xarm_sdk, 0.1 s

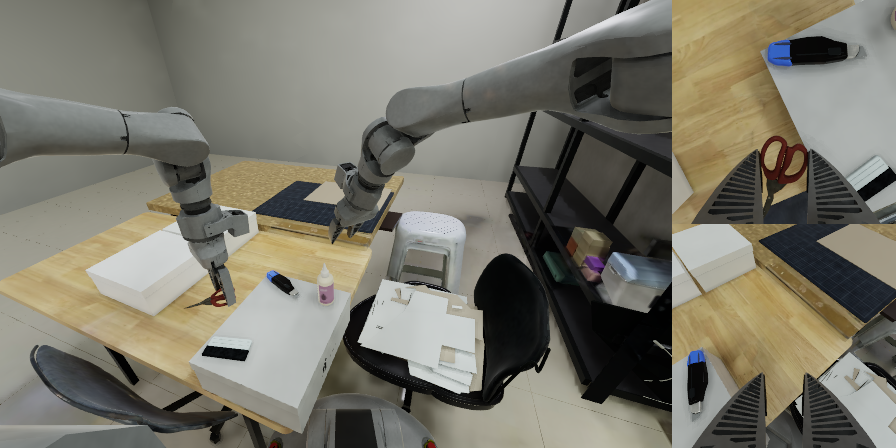R 413 24 217, 44 25 -86, 50 -87 0, 49. L 270 320 144, 1 0 -100, -72 -70 -1, 61. Base. Camera -233 26 628, 87 2 -50, 1 -100 -2
right.set_servo_cartesian([413.2, 23.8, 217.4, -179.8, -30.4, 29.8])
right.set_gripper_position(345)
left.set_servo_cartesian([270.3, 320.4, 143.7, -179.5, -0.2, -45.7])
left.set_gripper_position(433)
base.move(0.0, 0.0, 0.0)

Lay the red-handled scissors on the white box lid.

right.set_gripper_position(356)
left.set_servo_cartesian([263.4, 292.5, 149.3, -179.5, -0.2, -45.7])
left.set_gripper_position(398)
